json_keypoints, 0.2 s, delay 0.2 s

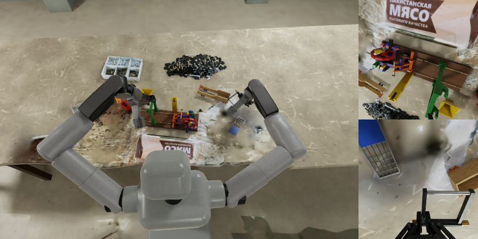R 544 -425 102, 34 -12 -93, 79 58 21, 6. L 467 102 262, 31 -32 -89, -2 94 -34, 27. Camera -122 -22 1145, 48 -1 -88, -5 -100 -1
{"right": {"points": [503.0, -411.1, 213.6, 533.7, -432.7, 98.9, 554.0, -417.8, 104.4]}, "left": {"points": [428.9, 140.8, 369.2, 466.0, 124.3, 253.9, 467.1, 80.4, 270.0]}}

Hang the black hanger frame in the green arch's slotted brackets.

{"right": {"points": [462.3, -338.9, 248.5, 529.8, -328.2, 149.3, 540.2, -314.7, 159.9]}, "left": {"points": [436.6, 168.1, 380.9, 452.8, 114.2, 273.5, 464.1, 88.4, 293.7]}}
